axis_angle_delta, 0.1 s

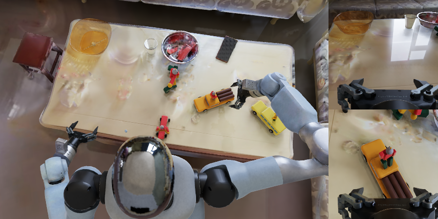R 441 -392 126, 19 35 -92, 98 -16 14, 103. L 305 327 140, 79 -22 -58, -27 -96 1, 103. Camera -12 -42 1298, 31 -1 -95, -2 -100 0

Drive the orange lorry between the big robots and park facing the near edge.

right position: 2.1 -1.3 -0.4; rotation: -0.45 0.21 0.87 8.7
